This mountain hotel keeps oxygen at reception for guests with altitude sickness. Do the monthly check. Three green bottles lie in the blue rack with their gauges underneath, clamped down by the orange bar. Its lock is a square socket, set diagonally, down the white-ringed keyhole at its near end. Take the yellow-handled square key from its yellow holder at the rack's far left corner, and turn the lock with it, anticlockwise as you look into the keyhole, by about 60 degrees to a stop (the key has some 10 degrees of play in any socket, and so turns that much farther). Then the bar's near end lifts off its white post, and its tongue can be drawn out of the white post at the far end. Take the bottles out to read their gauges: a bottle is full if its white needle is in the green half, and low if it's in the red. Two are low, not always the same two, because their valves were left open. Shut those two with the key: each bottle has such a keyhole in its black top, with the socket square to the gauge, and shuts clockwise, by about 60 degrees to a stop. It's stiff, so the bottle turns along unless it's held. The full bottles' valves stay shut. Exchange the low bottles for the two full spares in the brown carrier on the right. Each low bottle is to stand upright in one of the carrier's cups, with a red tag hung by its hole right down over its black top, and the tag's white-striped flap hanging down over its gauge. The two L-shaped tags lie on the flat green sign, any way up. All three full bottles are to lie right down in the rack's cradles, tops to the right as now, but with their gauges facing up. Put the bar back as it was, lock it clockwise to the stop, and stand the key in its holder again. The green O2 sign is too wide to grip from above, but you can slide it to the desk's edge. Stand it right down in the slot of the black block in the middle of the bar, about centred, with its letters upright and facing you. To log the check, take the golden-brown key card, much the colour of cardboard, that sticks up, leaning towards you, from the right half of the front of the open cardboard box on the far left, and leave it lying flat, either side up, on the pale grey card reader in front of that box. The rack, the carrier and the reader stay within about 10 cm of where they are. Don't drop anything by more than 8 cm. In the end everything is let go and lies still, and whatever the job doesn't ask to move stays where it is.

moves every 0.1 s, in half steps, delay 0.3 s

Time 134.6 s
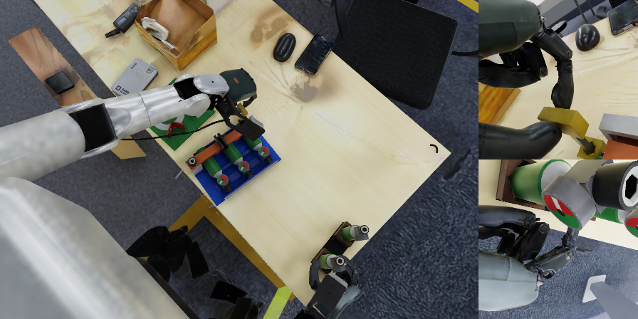C573 R554705251488532594598486517049e507668163 L502709352501600500419501442009e425649313

hold
L501500501500500503534
L501500501500500503534
L500500500500500500521
L497502500500500500506
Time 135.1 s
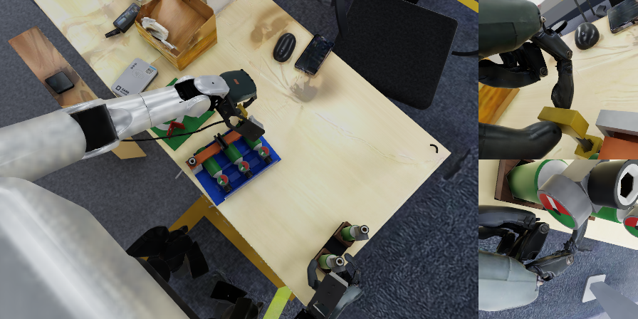C573 R555705251488532594598486517052e507668163 L502709352500600500419500442021e426649312

hold
hold
hold
L500484500
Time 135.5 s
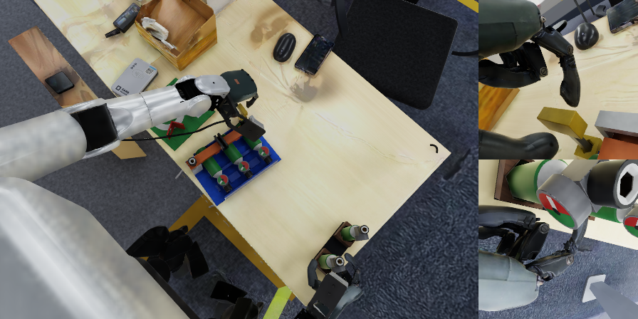C573 R555705251488532594598486517052e507668163 L502709352500600500419500442031e425649313

L500470500
L479450510506502500500
L453438518508504500500
L419466521513504504500
L397498518516504507500
L385528509513502513496
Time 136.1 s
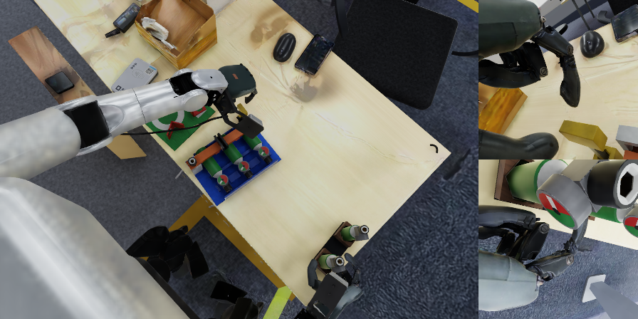C573 R555705251488532594598486517052e507668163 L498699354500600503418502443031e417649315

L390538508513500513500
L395542502511500511500
L398542502511500511500
L424530502507500510500
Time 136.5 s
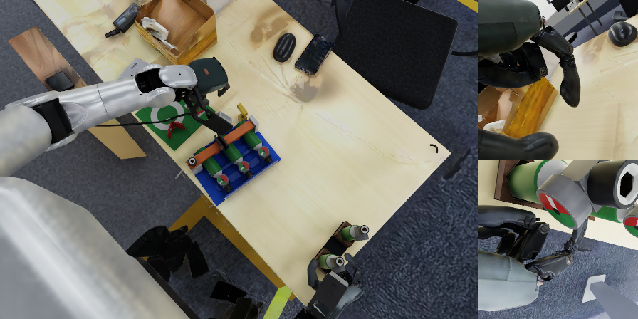C573 R555705251488532594598486517052e507668163 L477702356494599513416502445031e400649316

L450520501504498507500
L482508501
L494502500
hold
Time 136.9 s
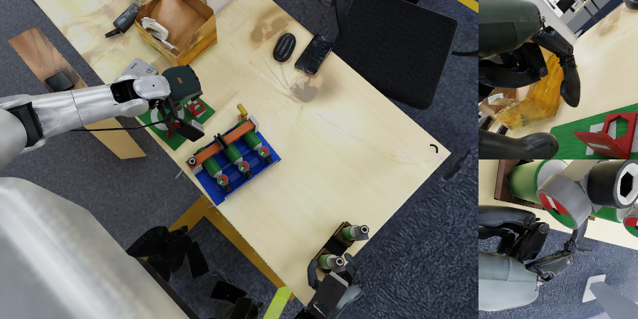C573 R555705251488532594598486517052e507668163 L461709357487597519416499445031e389648314

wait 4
L506508506
L511516509
L517530506
L517542506
